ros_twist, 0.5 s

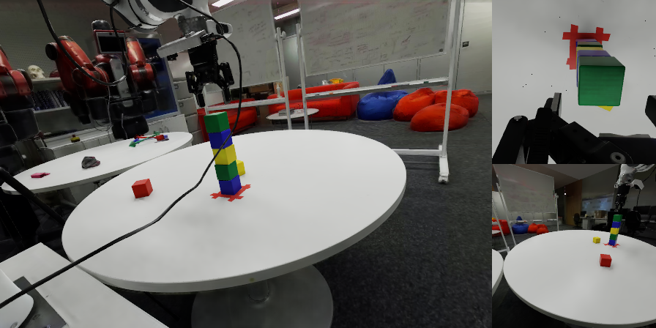R 566 -100 270, 2 1 -100, -5 100 0, 87. Camera 40 -568 319, 76 57 -32, 54 -82 -17

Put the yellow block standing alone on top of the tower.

twist: {linear: {x: 0.092, y: 0.048, z: 0.017}, angular: {x: -0.03, y: -0.12, z: -1.01}}
gripper: {position: 0.087}
